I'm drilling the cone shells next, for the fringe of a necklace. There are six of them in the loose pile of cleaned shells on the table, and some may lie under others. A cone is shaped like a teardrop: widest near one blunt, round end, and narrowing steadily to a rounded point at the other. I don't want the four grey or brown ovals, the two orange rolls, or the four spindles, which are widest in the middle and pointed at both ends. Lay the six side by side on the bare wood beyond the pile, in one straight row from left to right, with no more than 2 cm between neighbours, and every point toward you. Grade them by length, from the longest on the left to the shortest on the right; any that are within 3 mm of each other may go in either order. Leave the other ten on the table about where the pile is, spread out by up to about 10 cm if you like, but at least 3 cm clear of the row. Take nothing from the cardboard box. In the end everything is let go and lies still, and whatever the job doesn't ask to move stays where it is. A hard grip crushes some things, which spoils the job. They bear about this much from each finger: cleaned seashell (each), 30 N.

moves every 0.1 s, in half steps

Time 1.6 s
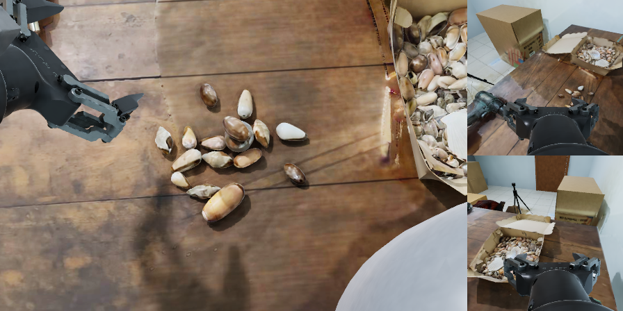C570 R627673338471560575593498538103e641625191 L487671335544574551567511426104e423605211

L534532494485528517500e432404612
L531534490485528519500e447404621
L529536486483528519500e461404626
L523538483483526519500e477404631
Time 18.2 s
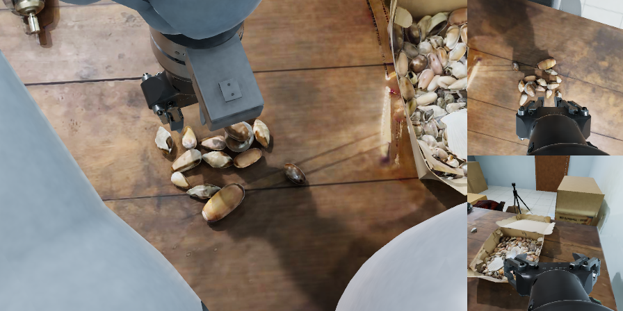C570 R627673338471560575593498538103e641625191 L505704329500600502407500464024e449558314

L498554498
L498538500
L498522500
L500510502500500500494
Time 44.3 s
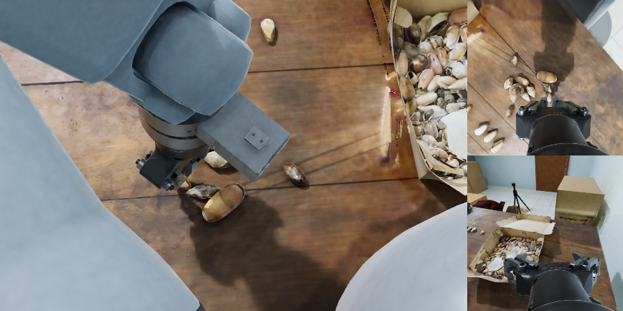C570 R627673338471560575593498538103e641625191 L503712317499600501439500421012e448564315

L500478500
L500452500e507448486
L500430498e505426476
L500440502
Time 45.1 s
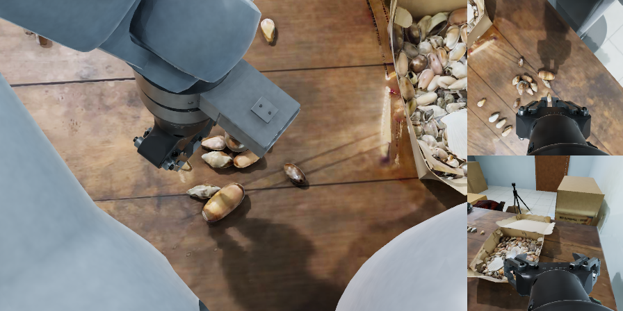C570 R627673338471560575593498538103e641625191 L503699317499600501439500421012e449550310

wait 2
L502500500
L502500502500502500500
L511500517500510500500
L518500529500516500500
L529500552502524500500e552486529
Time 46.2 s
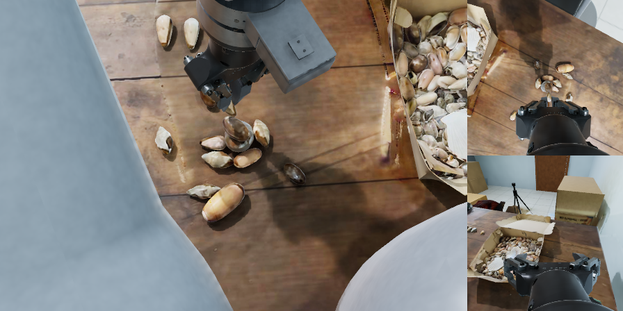C570 R627673338471560575593498538103e641625191 L516699335500600500413500450012e466549320

L560500606502546500500
L556500601502544500500e538536530
L554500599504542500500e525546525
L548502581502536500500
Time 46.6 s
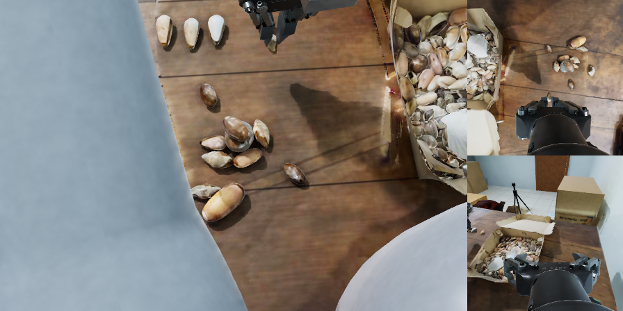C570 R627673338471560575593498538103e641625191 L527699353500600500402500481012e474554326

L544500571502530500500
L529504552502520500500e501540514
L520510537502514498500e483550511
L511532517500506498500
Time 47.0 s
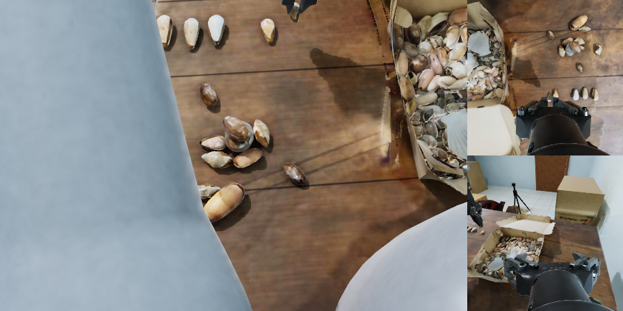C570 R627673338471560575593498538103e641625191 L532701362500600501400500496012e476562329

L508546508
L504552500e491560510
L498554502e482566507
L502538500
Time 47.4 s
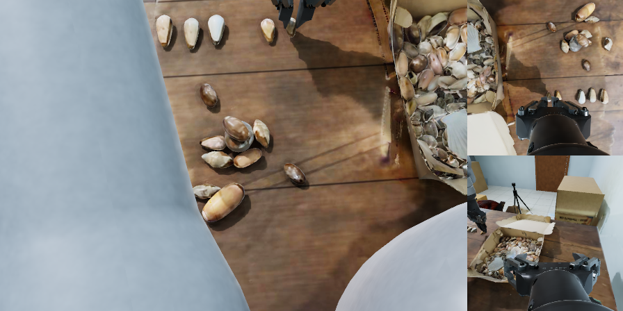C570 R627673338471560575593498538103e641625191 L532711362500600501400500496012e475572330

L504520502
L504506506502500500514
L504504502500500500506e478528497
Le476528495
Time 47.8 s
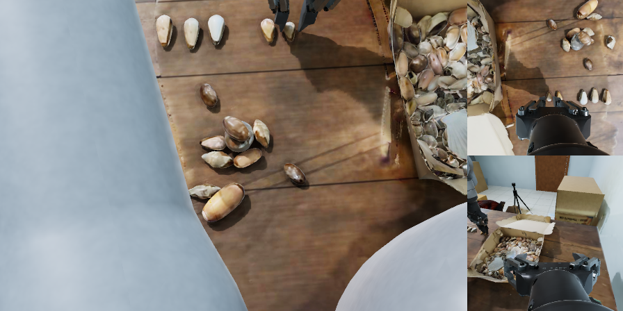C570 R627673338471560575593498538103e641625191 L532712362499600501400499496019e474576330

hold
L504498502
hold
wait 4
L500490500
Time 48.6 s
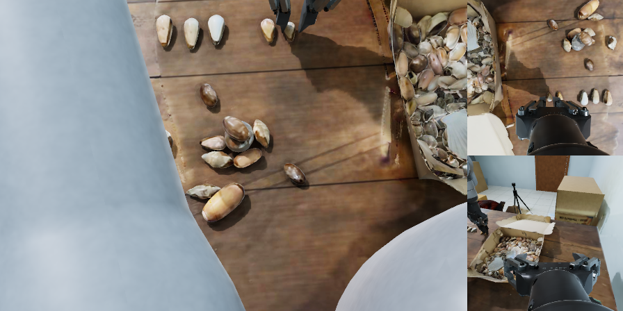C570 R627673338471560575593498538103e641625191 L532712362500600501400500496018e472577330

L500478500
L500450500
L500432498e471470486
L498442492502512498510e467478484
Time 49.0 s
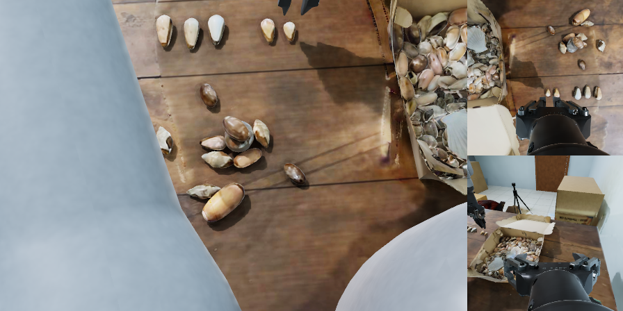C570 R627673338471560575593498538103e641625191 L532702363499600502400499498019e469572328

L495466480500520498510
L482486461498538500507
L473494452500554500500
L460502430498570500500
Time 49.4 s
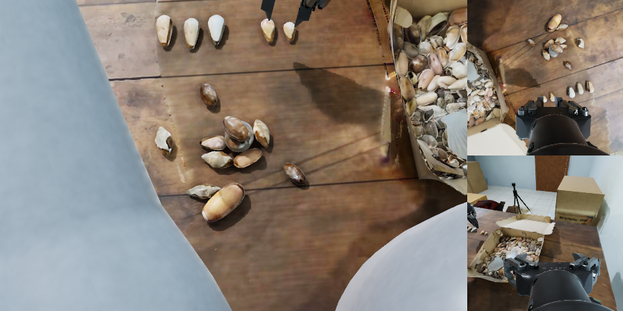C570 R627673338471560575593498538103e641625191 L527699356500600503405499530027e463568325

L457502415498582500500
L453502407496588500500e466462472
L455500401496592500500e476452473
L451498411498586502500
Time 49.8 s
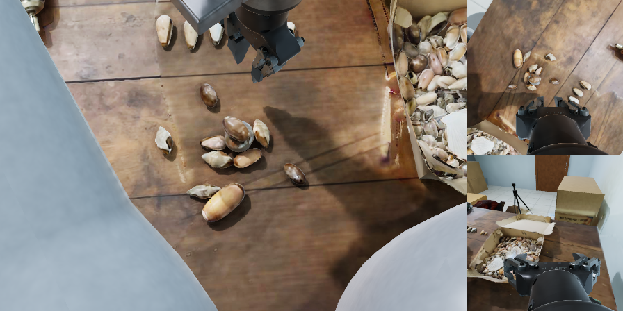C570 R627673338471560575593498538103e641625191 L517699341502600503444499583027e456561320

L455500413496578502500
L468500432496558502500e521440491
L477500449496542500500e548428503
L481498473500526502500
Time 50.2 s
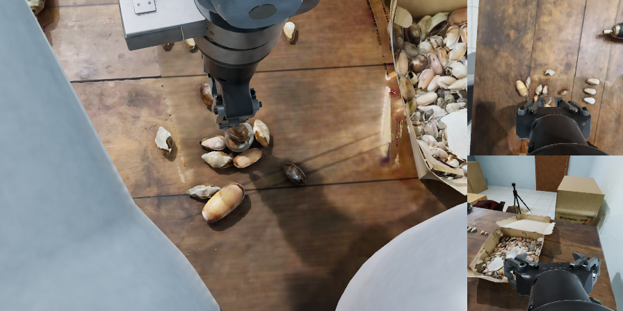C570 R627673338471560575593498538103e641625191 L511699330502600501480500598027e458552317

L487500483498510502500
L496500492e528476506
L498500496e526478505
L496500498
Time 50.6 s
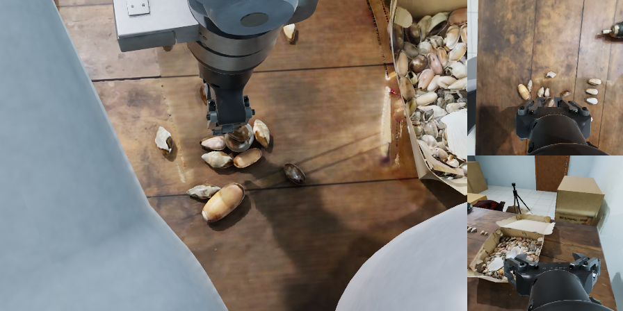C570 R627673338471560575593498538103e641625191 L510699329502600500484500599027e461548318

L496502496
L498502496
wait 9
L500504500500502500494
L500510500500504500494
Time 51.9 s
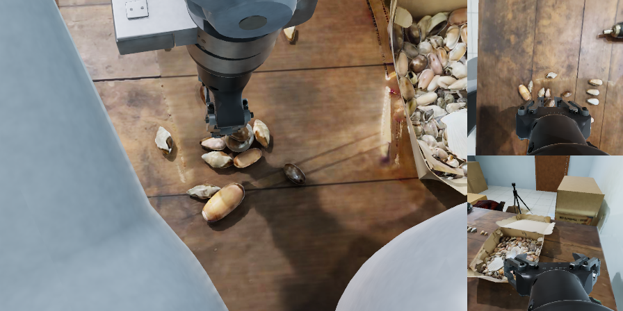C570 R627673338471560575593498538103e641625191 L510700328502600500484500599024e462548318

L498510502500504500494e533488510
L498510502500504500500e537484510
L494508506
L496510504502504500500
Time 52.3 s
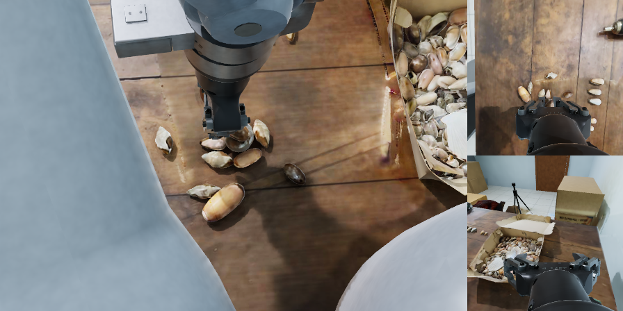C570 R627673338471560575593498538103e641625191 L510702328502600500487500599020e466548320

L498512504
L498512502500504500500
L498510504
L500510502
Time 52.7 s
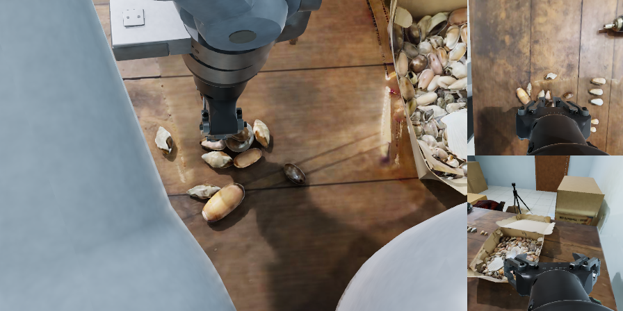C570 R627673338471560575593498538103e641625191 L509704328502600500489500599020e467549321

L500512502
L500510502
L498510504
L500512504
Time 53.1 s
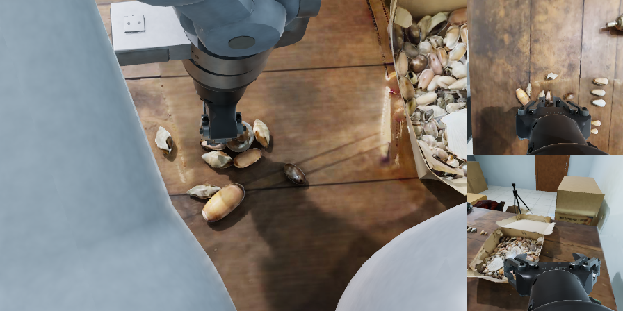C570 R627673338471560575593498538103e641625191 L509706328502600500489500599020e467551322

L498510504
L500510504
L500512504
L500512502
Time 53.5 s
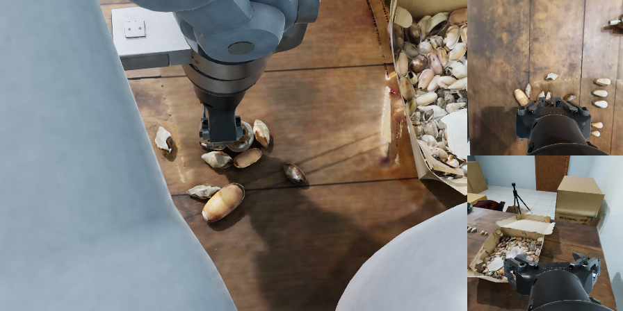C570 R627673338471560575593498538103e641625191 L509709328502600500489500599020e468553323

L498508502
L500508504
L500508504
L500508504
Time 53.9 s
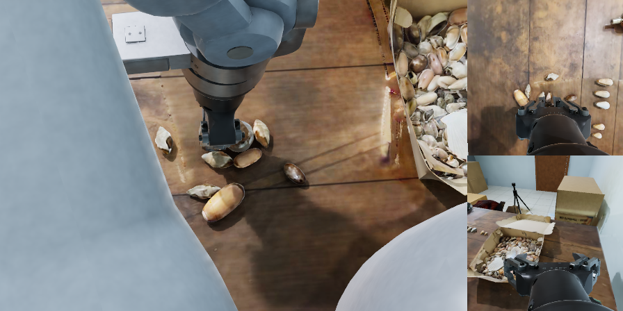C570 R627673338471560575593498538103e641625191 L509710328502600500489500599020e468555324

L500508504
L500510504
L498510504
L498508504
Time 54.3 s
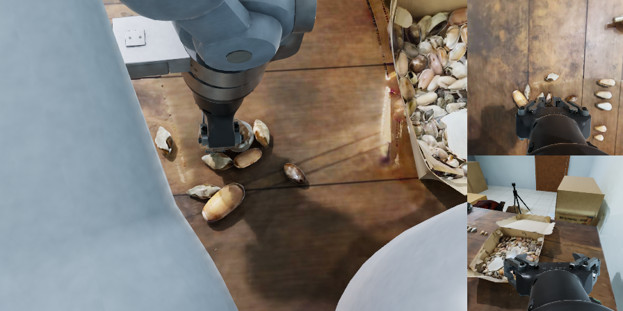C570 R627673338471560575593498538103e641625191 L509712328502600500489500599020e468556324

L500504504
hold
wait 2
L500500502500502500494
L500500500500502500494
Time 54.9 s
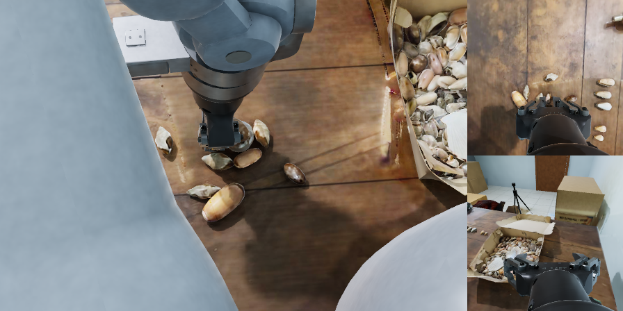C570 R627673338471560575593498538103e641625191 L509713329502600500490500599017e468557324

L500500500500500500490
L500500500500500500493
L500500500500500500495
hold
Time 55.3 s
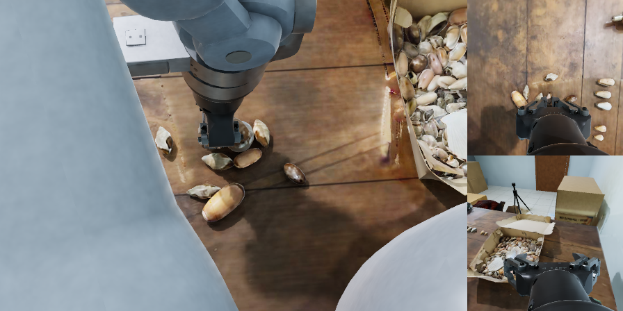C570 R627673338471560575593498538103e641625191 L509713329502600500490500599013e468556324

hold
L494494500500500500504
L490488499
L486468499
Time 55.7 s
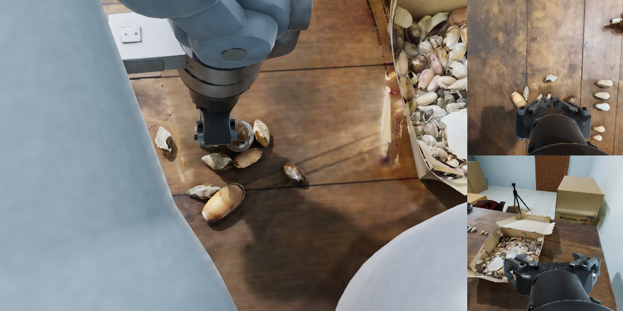C570 R627673338471560575593498538103e641625191 L508711329502600500490500600013e468554323

L486452497
L492444500
L496444498
L500460498
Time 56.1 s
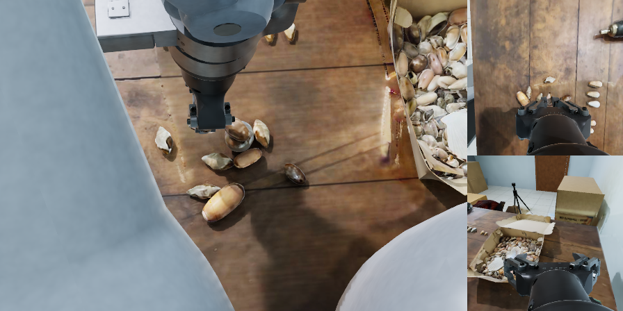C570 R627673338471560575593498538103e641625191 L507701329502600500490500600013e466546319

L502478500
L500490498e508488496
L500496498e508492500
hold
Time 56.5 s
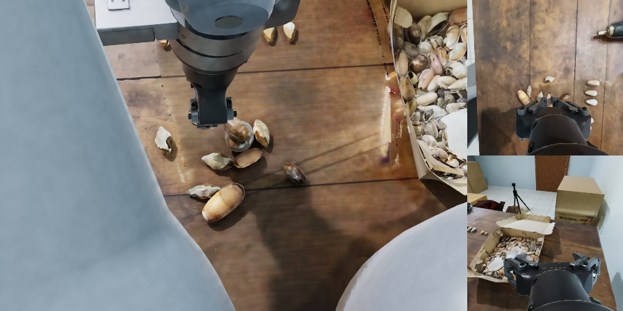C570 R627673338471560575593498538103e641625191 L507699329502600500490500600013e466543317

hold
L502500502500496500500
L502500504500492500500
L505498516500478500500
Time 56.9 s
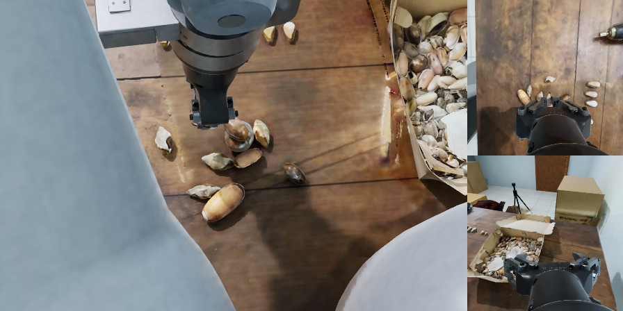C570 R627673338471560575593498538103e641625191 L507699329502600500485500599013e466544318

L510498529500464500500
L515500547502442500500e507512510
L519500559502426500500e515512513
L522498575502412500500
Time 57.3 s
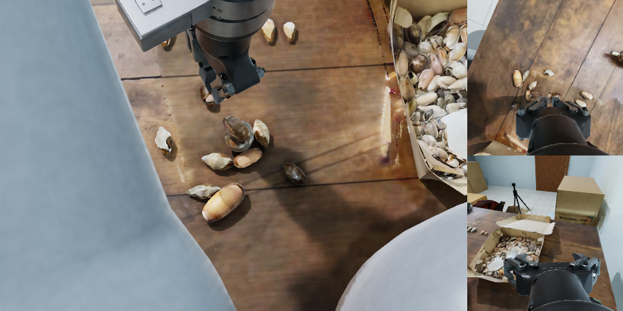C570 R627673338471560575593498538103e641625191 L510699337501600500441500580013e467546320

L525500584502402500500
L525500586502400500500
L525498584502402500500
L520498575502416500500
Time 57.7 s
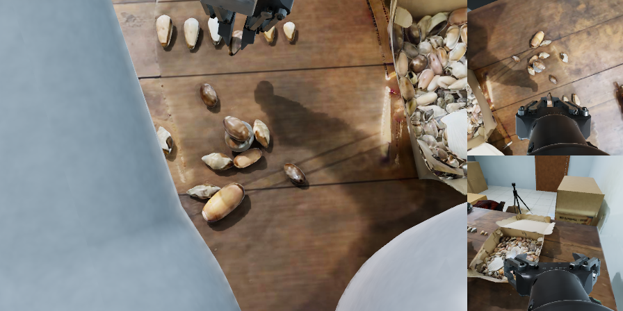C570 R627673338471560575593498538103e641625191 L516699352500600500402500520013e470551323

L518498567502428500500
L513506549502446500500e491536512
L510510537502464500500e483542509
L507530516500480498500
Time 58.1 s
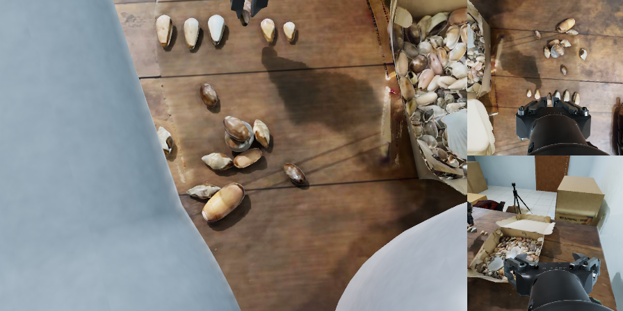C570 R627673338471560575593498538103e641625191 L519701360500600501401500485013e470558325

L505544510500492498500
L502552502
L498552502e491556510
L500536502e484548505
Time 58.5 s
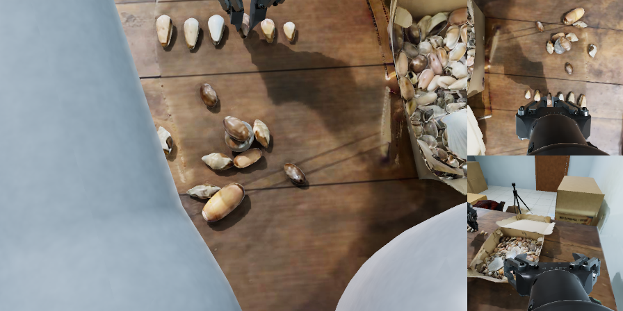C570 R627673338471560575593498538103e641625191 L519710361500600501402500483013e470566328

L502522500
L504506506502500500514
L502502504502500500506
Le486514497
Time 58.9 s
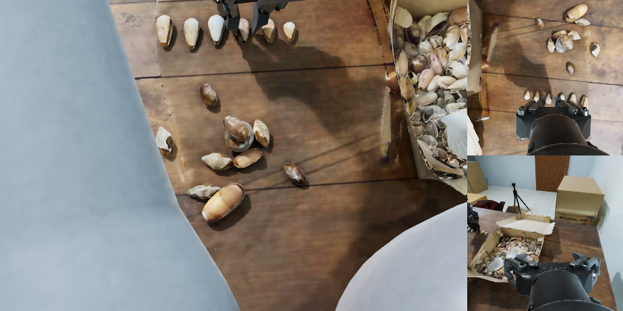C570 R627673338471560575593498538103e641625191 L519712361499600502402500482020e469569328

Le484514497
hold
hold
hold
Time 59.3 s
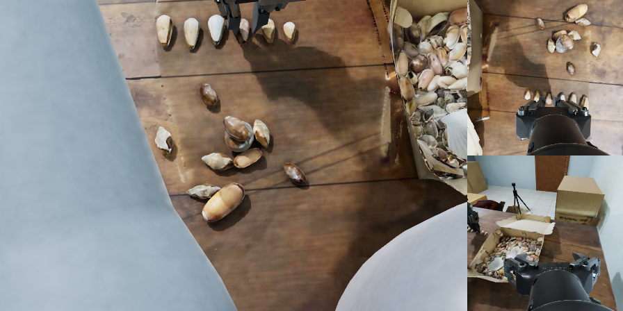C570 R627673338471560575593498538103e641625191 L519712361500600502402500482020e467570327

hold
L500492500
L500482500
L500450502
L500424504
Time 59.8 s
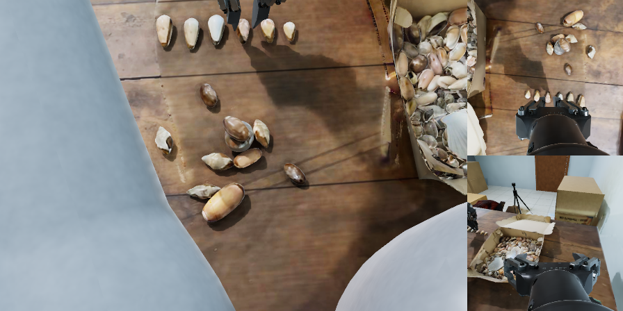C570 R627673338471560575593498538103e641625191 L519706361499600501402500482020e466567326

L499412520500500500540e477454479
L496414530500500500540e481460481
L494442544502500498540
L491466552502500498540
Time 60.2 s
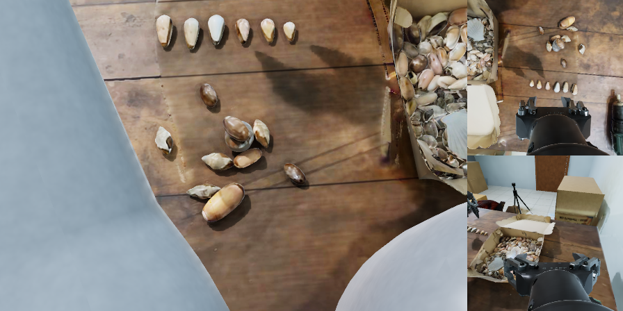C570 R627673338471560575593498538103e641625191 L518692366500600501401500483060e463560323

L490486537500498500540
L494494528502498500531
L499498512500500500516
L502500504500500500506
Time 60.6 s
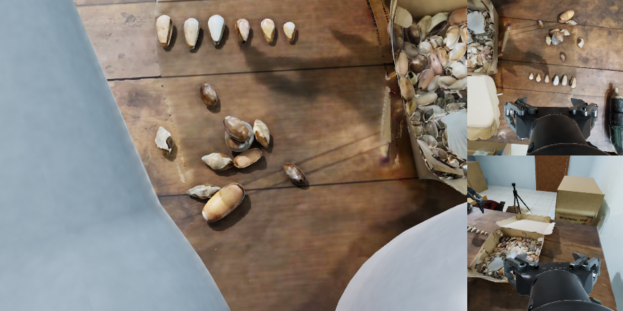C570 R627673338471560575593498538103e641625191 L516691371500600501402500482102e464560323

hold
hold
hold
hold
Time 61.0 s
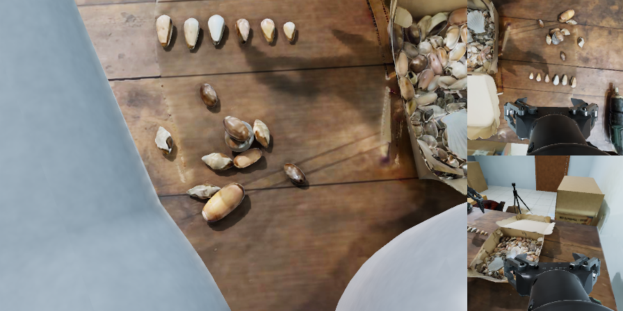C570 R627673338471560575593498538103e641625191 L517690371500600502402500482103e464560323

hold
hold
hold
hold
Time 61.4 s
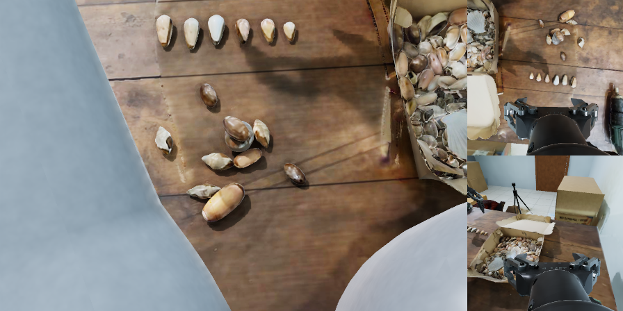C570 R627673338471560575593498538103e641625191 L517691371500600502402500482103e464560323

hold
hold
hold
hold
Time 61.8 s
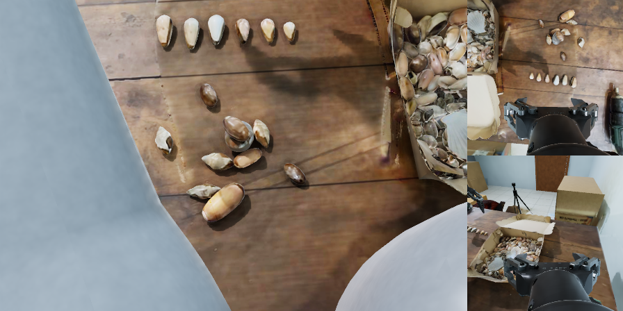C570 R627673338471560575593498538103e641625191 L517691371500600501402500482103e464560323

done
